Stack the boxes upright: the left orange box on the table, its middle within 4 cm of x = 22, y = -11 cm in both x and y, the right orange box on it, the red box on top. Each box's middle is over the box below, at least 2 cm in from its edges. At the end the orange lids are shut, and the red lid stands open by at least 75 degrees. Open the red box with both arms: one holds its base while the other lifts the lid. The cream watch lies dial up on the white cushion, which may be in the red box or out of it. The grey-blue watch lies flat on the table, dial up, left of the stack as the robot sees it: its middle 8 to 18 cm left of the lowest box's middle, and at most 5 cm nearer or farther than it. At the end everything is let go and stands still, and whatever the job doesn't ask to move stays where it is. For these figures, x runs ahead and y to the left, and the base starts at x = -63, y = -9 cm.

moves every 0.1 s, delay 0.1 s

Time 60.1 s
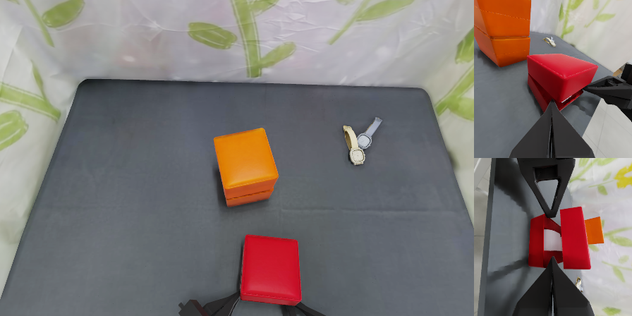C568 R522627233444538574507413550000e635555143 L503628235571533562570471435000e399579120 E500536

R492488508493507510500 L501501498
R495486507491509512500 L501501498
R494483506491509513500
R493485504491509514500
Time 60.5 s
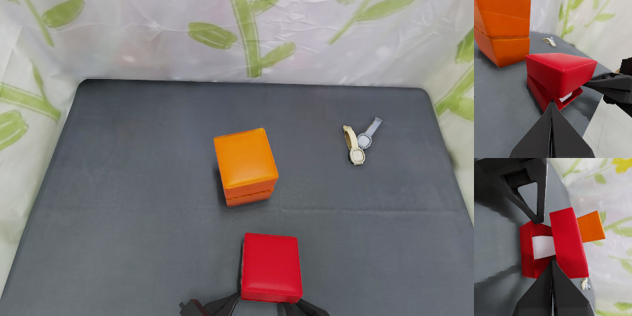C568 R521624236447539575522421557000e633557142 L504628235571533562570471435000e399579120 E500536

R494485505492509514500
R494487505492509513500
R494488504491509513500
R494489504491509514500
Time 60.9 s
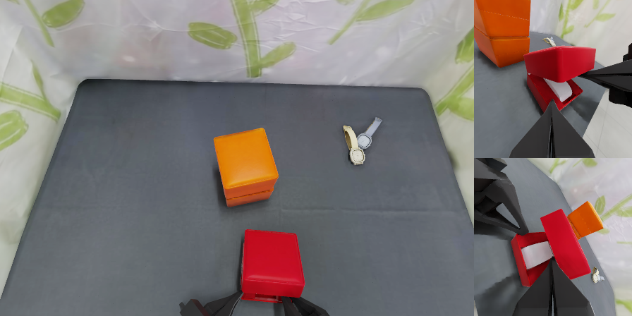C568 R519620238450540577543435562000e630559139 L504628235571534562570471435000e399579120 E500536

R495490504491510514500e485509484
R495490505491510514500e484509484
R495491503491510514500
R495492503491509513500
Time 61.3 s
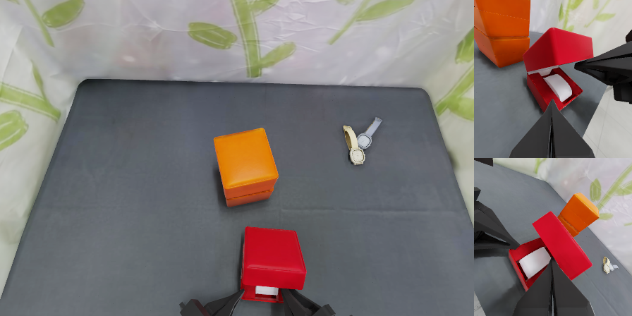C568 R518617241453542578563454563000e626563134 L504628235571534562570471435000e399579120 E500536

R497491506492509513500
R497491507492509514500
R498492507491510514500
R498492506491510513500
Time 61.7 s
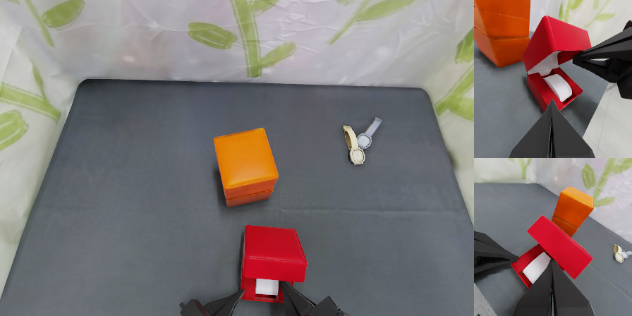C568 R518615243456544578577475558000e621566130 L504628235571534562570471435000e399579120 E500536

R498492506491510513500
R498493507491509514500
R498493508491510514500
R499493508491510513500e474511487
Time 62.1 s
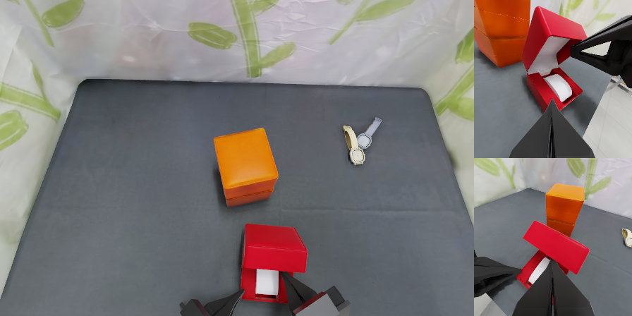C568 R518613246458547578587498548000e614570125 L504628235571534562570471435000e399579120 E500536

R498493508491510513500
R498494509491509514500
R498494511491509514500
R500494517494507509500
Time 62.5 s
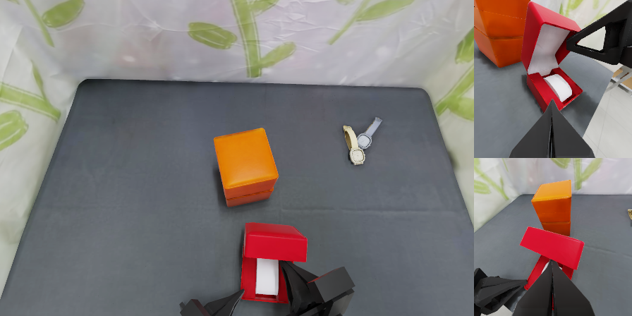C568 R518611250460550576592520535000e605575122 L504628235571534562570471435000e399579120 E500536

R501494520497504505500
R505498505500502503500 L496490502500500501514
R511501491 L493481503500499501506
R514514477 L488476514501494503515
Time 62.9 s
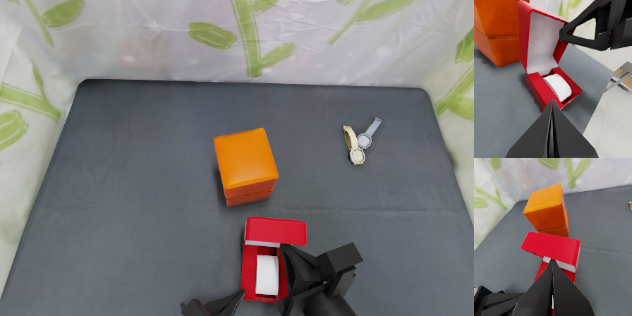C568 R520610255461550577592529528000e601577121 L504627235571535561570471435005e399579120 E500536

R515523473 L483478522501490505510
R517525476 L483487526501488504523e513503494
R518524480 L485497526502488503516e518506495
R512515487e503490488 L494498515501492501509
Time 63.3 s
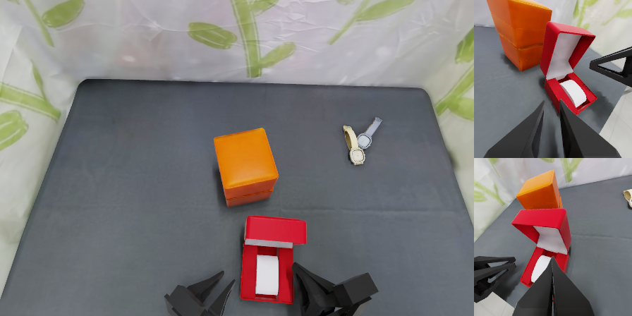C568 R526617246460550577591529528000e606572114 L496624243559541569581477445027e400579119 E500536

R509512489e501492489 L494501512500494502516
R509512489 L492500514501494502516
R508512489 L492499516502493502508
R507511490 L493498514502494501500
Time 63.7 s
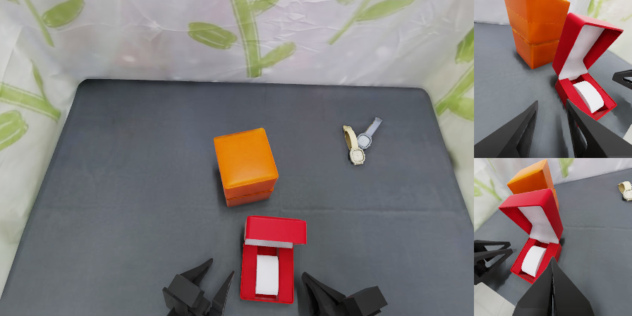C568 R530623242461550577592529528000e608569111 L493628246550545573586480453046e405581119 E500536

R506508492 L495495513502496500512
R506505495 L496494512502497500512
R504504495 L495494512502496500506
R504505495 L495493512502496500500
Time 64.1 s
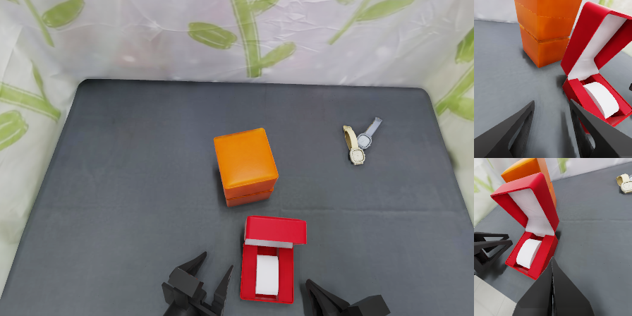C568 R533626239461551577592529528000e609567109 L492631249546547576589482458058e407583119 E500536

R503504495 L496493510502497500500
R504504495 L496493510502497500500
R504504496 L495493511502497500500
R502502497 L497492508
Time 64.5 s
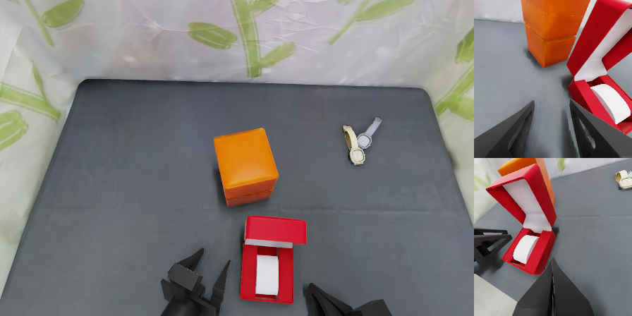C568 R534628238461551577592529528000e609566108 L490632251542548577591484461058e409583119 E500536

L498490507
L498490506
R500498501 L498490506
R500498501 L498490506
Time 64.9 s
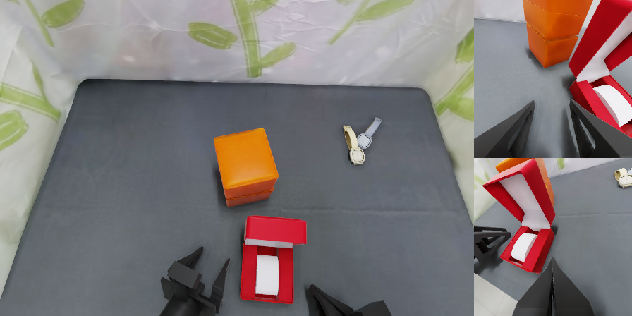C568 R535629237461551577592529528000e610565108 L490632251541548577591484461058e409584120 E500536

R500498500 L499492504
L500494502
L500496501
L500497501
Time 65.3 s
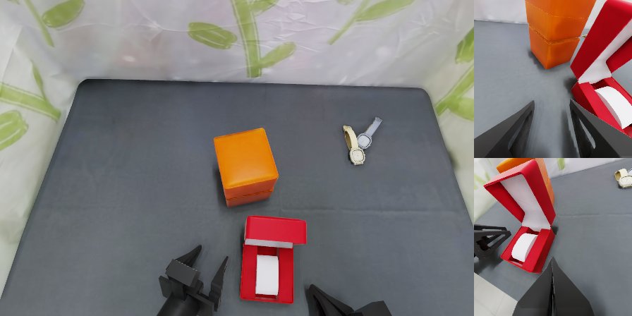C568 R535629237461551577592529528000e610566108 L489632252541548578591484462058e410584120 E500536

L500498501
L500498500
L500498500
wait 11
R499498500 L500498500
hold
R497503510500498500500 L505501504500498500500
R494507519499496500500 L510503508500495500500
R493509529500495499500 L517502510500494500500
R491507533502495500500 L520503508500495500500
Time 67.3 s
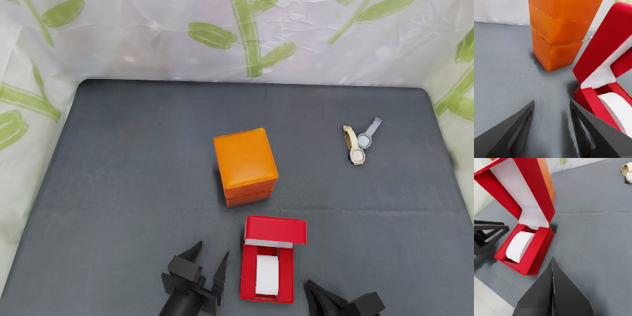C568 R534632241458552575591528531000e609568111 L490632255537547580593485466058e413585120 E500536

R485504522501497501500 L520501502
R483503511 L517500500
R477497501 L515498498
R475496496 L515497496
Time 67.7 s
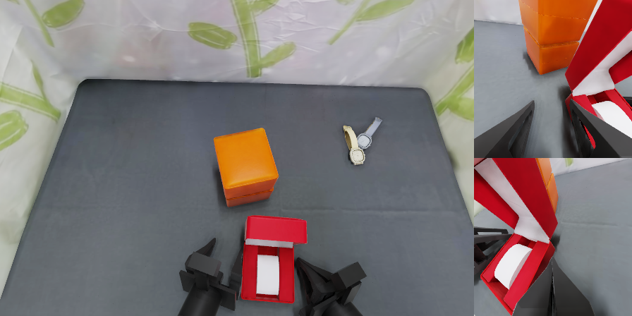C568 R530634249456551574590527535000e607573119 L496633256534547582594485470058e420587121 E500536

R478494497 L517497494
R474494494499497502500 L519496493
R474494492499496503500 L517497493499502498500
R475495491499495504500 L516497492499503497500
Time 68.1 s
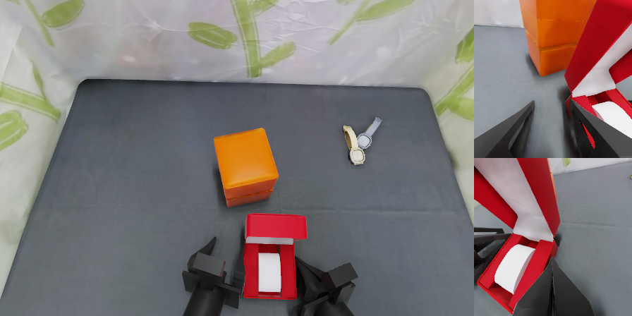C568 R529634250462552576592522531000e604574119 L497632257529547583596488473057e422588121 E500536

R475494490499495505500 L517497492499504497500
R475495490499495505500e492501496 L517498492499504497500
R475484490499495505500 L516488492499504497500
R475473491499495506500 L516477492498504497500
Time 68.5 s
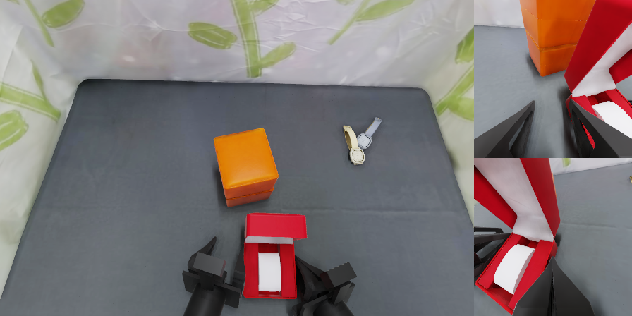C568 R529634250462553576593521531000e604574119 L497632257529547584596489473057e422588121 E500536

R475457492499494507500 L515465491498502497500
R475447493500493507500 L515453493500501496500
R475461493501493506500e502496497 L516467492500502496500e502498496
R475470492501493506500 L516475492499502496500e503498497
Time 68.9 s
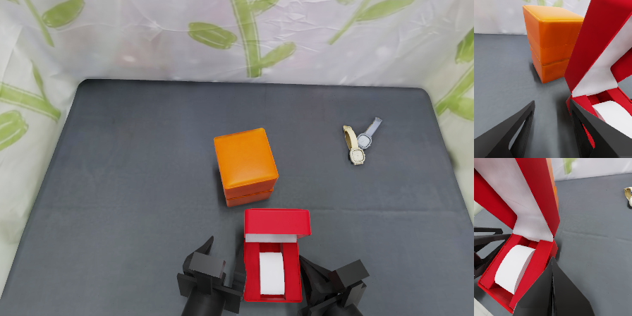C568 R529622250462554575592521532000e606573118 L496621257527548584596490475057e422587120 E500536

R475483490499493506500e499498498 L517486492499503496500e497498503
R475475490499493507500 L516481492499502496500
R475479491499494507500 L517485492499503495500
R476482492500494507500 L517488493500504495500
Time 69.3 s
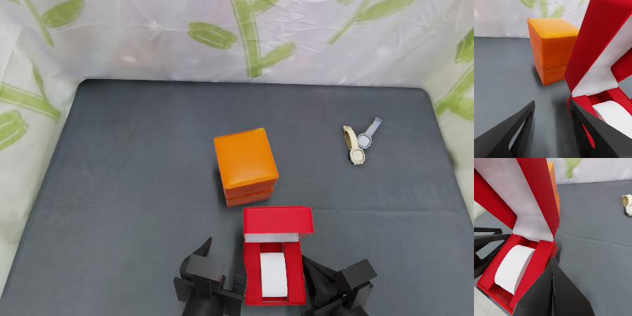C568 R529618250461554574592520534000e607573118 L496616256525548584597490477057e421587120 E500536

R475489491499494507500 L517495493499504496500
R475490490499494507500 L517496493499504496500
R475490490500494507500 L517496493499504496500
R475490490500494507500 L517496493499504496500
R475490491500494507500 L517496493499504496500
R475490491499495507500 L517496493499504496500
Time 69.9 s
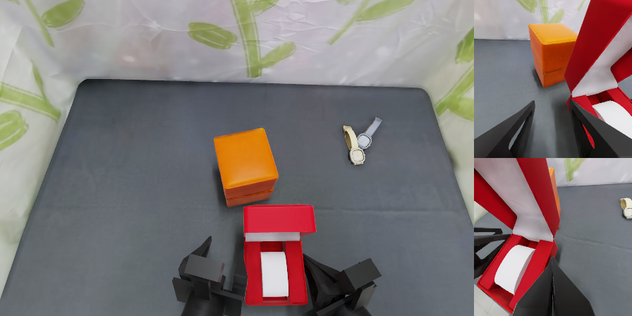C568 R529617250461554574592520534000e607572118 L496615256525548584597490477057e421587120 E500536

R475490491499495507500 L517496493499504496500
R475490490499494507500e497500499 L517496492499504496500e496498505
R475479491499493507500 L516485492499503496500
R475468491500492507500 L516474493499503496500
R475471492501493507500e502497501 L516476494500503496500e499499504
R475482491500494507500e499499500 L517488493499503495500e492499509
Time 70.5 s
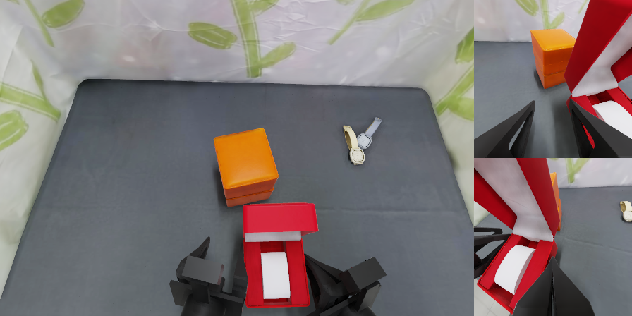C568 R529612250459554574591520536000e608572118 L496611256523548585597491479057e419587121 E500536

R475491489498494507500e497500499 L518496493499504495500e487498514
R475491489499494508500e497500499 L517497494499505496500e485497515
R474471490499492508500 L515476493499503496500
R473470490499492508500e502498502 L515476493499503496500e496499508
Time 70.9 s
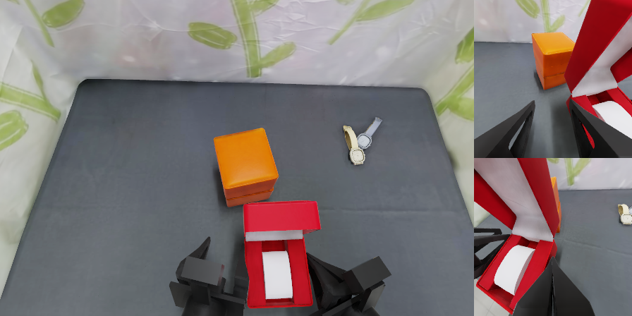C568 R529611250459554573591520536000e609572119 L496609255523549584597490480057e415587125 E500536

R474475491500493507500e500499501 L516482494501503495500e492498511
R474490489499494507500e497500499 L517494495500505496500e487497516
R474492488499494508500e497500499 L517497494499505496500e486497517
R473490489499494508500e497500499 L515497494499505497500e486496517
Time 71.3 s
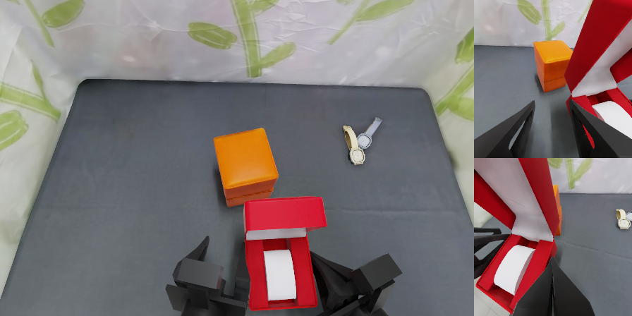C568 R529606251459554573591520537000e610571119 L496605255522547585598490481056e411586129 E500536

R473490488499494508500e497500499 L515496494499505497500e487496517
R473471489499492507500 L514477493499503496500
R473471489499492508500e501498502 L514477493499503496500e499499507
R473476490500492508500e500499501 L516482494500503495500e496498511
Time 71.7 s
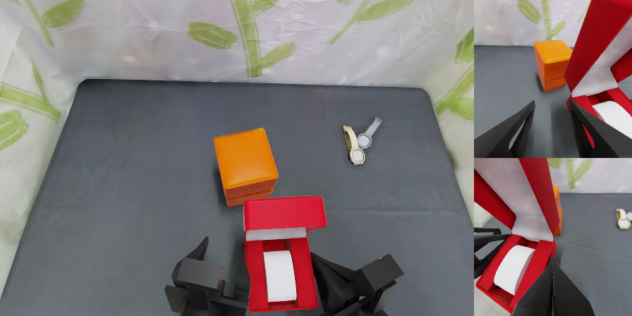C568 R529604251458554573591520537000e610571119 L496602255521548585598490482056e406586134 E500536

R473490488498493508500e497500499 L517494494499504496500e491497516
R471474493498491508500 L513480499499503496500
R471473494499491508500e499502508 L513479499499503496500e499499513
R472476493500492508500e499501505 L514482499501503495500e495498516
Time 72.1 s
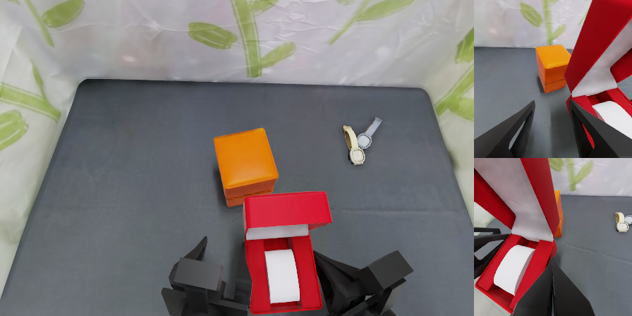C568 R529600252457555572590520538000e611571121 L495598255519549585598490484056e404585138 E500536

R473487489499493508500e498500501 L516492496500504496500e491496518
R471474492498490508500 L514480498499503496500
R468467503498489508500 L510474509499501496500
R465464514499488508500 L508470519500499495500
